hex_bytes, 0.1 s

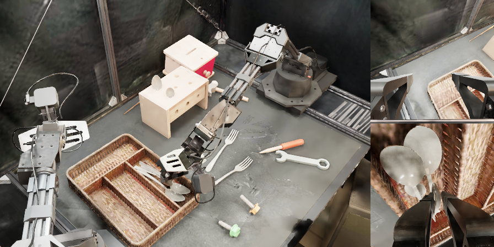R -61 867 677, -49 87 -1, -70 -41 -58, 8. L -322 697 675, -23 65 72, 95 0 30, 60. Camera 917, 0 69 72, 100 0 0

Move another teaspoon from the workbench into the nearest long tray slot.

7F98017FC7F37F67FEFFF800800800800800800000
